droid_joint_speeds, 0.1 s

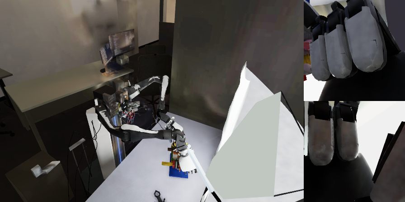R joints 2 -100 114 151 66 -146, 606 -46 197, 35 78 -52, -48 62 62, 53, tips 31 113 77, 35 35 82, 22 77 10, 38 76 -3, 52 74 -17. L joints 45 -55 39 -83 -61 85, 400 134 93, 29 -80 -53, 90 42 -15, 30, tips 32 -97 75, 33 -40 76, 21 -71 12, 35 -70 -1, 51 -70 -13. Camera 782 -809 1092, -45 72 -53, 85 53 0

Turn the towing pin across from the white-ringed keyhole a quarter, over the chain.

[0.01, -0.02, 0.02, -0.01, 0.01, -0.01, 0.48, 0.000, 0.000, 0.000, 0.000, 0.000, 0.000, 0.000, 0.000, 0.000, 0.000, 0.000, 0.000, 0.000, 0.000, 0.000, 0.00, 0.00, 0.00, 0.00, 0.00, 0.00, 0.62, 0.000, 0.000, 0.000, 0.000, 0.000, 0.000, 0.000, 0.000, 0.000, 0.000, 0.000, 0.000, 0.000, 0.000, 0.000]
